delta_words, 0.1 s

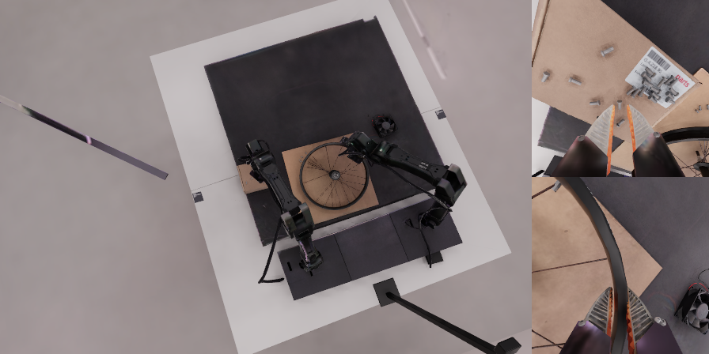R 385 1198 362, -14 92 38, 51 -26 82, 14. L -18 1183 244, -1 100 3, 67 -1 75, 14. Camera 1303, 0 98 19, 100 0 0

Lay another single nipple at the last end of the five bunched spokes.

R left 2 up 1 tipaway 0 close 4 L right 3 down 23 near 3 tipnear 3 tipright 2 close 1
